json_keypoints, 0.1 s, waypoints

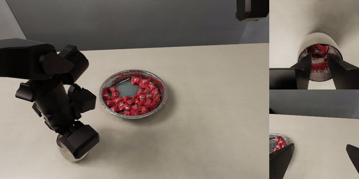R 351 -286 309, 78 0 -63, -1 -100 -1, 86. L 251 159 64, -1 0 -100, -76 -65 0, 25. Camera 0 16 464, 71 -6 -70, -11 -99 -3
{"right": {"points": [257.6, -285.7, 385.2, 351.1, -232.8, 309.9, 350.2, -338.8, 309.0]}, "left": {"points": [251.5, 158.6, 184.0, 233.7, 144.2, 64.1, 268.0, 173.7, 63.9]}}

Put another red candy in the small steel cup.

{"left": {"points": [251.8, 158.6, 213.8, 233.3, 143.7, 93.9, 268.4, 174.0, 93.7]}}
